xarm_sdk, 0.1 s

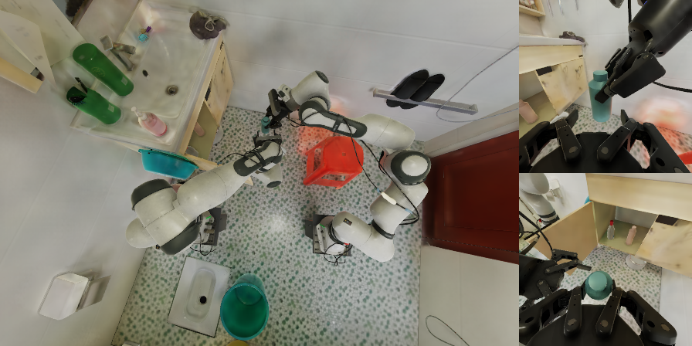R 544 23 732, -16 63 -76, 97 25 0, 51. L 510 20 696, 92 15 -37, 16 -99 -2, 89. Camera 72 -1 1550, 23 5 -97, 7 -100 -3
right.set_servo_cartesian([544.4, 23.3, 731.9, -179.8, -40.6, 104.1])
right.set_gripper_position(489)
left.set_servo_cartesian([510.5, 20.4, 696.5, -177.1, -68.3, 6.4])
left.set_gripper_position(850)

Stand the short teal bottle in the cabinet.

right.set_servo_cartesian([544.6, 23.3, 732.0, -179.7, -40.5, 104.1])
right.set_gripper_position(105)
left.set_servo_cartesian([525.6, 22.3, 691.3, -177.6, -68.4, 6.7])
